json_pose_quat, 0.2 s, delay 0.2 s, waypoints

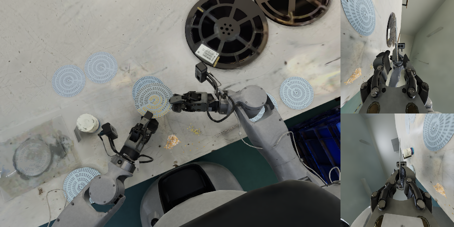R 379 -62 128, 44 89 -10, -24 0 -97, 2. L 356 23 132, 64 -76 -15, 24 1 97, 31. Camera 233 4 859, 15 -6 -99, -39 -92 0
{"right": {"position": [0.379, -0.062, 0.128], "rotation": [0.664, -0.701, 0.246, -0.078], "gripper": 0.002}, "left": {"position": [0.356, 0.023, 0.132], "rotation": [0.631, 0.685, 0.325, 0.165], "gripper": 0.031}}

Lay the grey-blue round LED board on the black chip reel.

{"right": {"position": [0.374, -0.098, 0.128], "rotation": [0.643, -0.706, 0.279, -0.104], "gripper": 0.000}, "left": {"position": [0.326, 0.066, 0.138], "rotation": [0.631, 0.685, 0.326, 0.164], "gripper": 0.047}}
